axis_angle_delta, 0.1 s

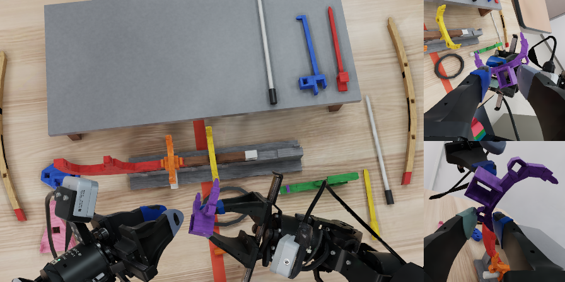R 203 18 173, 28 91 30, 84 -39 38, 18. L 207 56 228, 47 -79 -39, -34 -57 75, 27. Camera 130 14 824, 26 -3 -97, -12 -99 0

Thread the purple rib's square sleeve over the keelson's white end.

right position: 0.5 -0.9 0.0; rotation: -0.50 -0.81 0.30 9.9; gripper: 0.4
left position: -0.5 -0.8 -0.2; rotation: 0.22 -0.79 -0.58 9.6; gripper: 2.6
